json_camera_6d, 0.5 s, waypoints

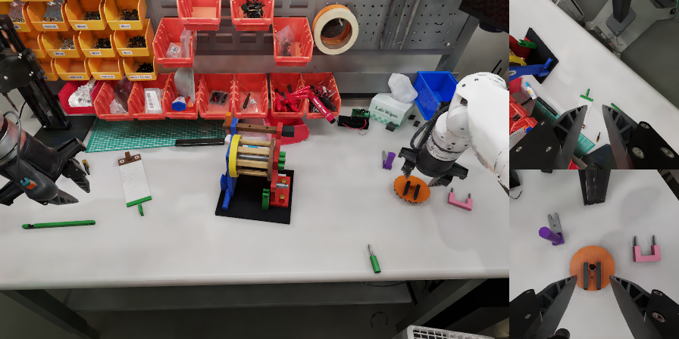R 427 32 787, 13 48 87, 86 38 -34, 50. L -333 44 572, 17 49 86, -74 63 -22, 22. Camera 672, 0 -67 -74
{"right": {"position": [0.427, 0.032, 0.787], "rotation": [0.490, -0.794, 0.361, 0.862, 0.379, -0.336], "gripper": 0.050}, "left": {"position": [-0.333, 0.044, 0.572], "rotation": [0.647, 0.601, -0.469, -0.744, 0.632, -0.217], "gripper": 0.022}}

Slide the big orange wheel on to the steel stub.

{"right": {"position": [0.427, 0.051, 0.816], "rotation": [0.489, -0.794, 0.361, 0.862, 0.377, -0.339], "gripper": 0.010}, "left": {"position": [-0.333, 0.044, 0.572], "rotation": [0.647, 0.601, -0.470, -0.744, 0.632, -0.216], "gripper": 0.023}}
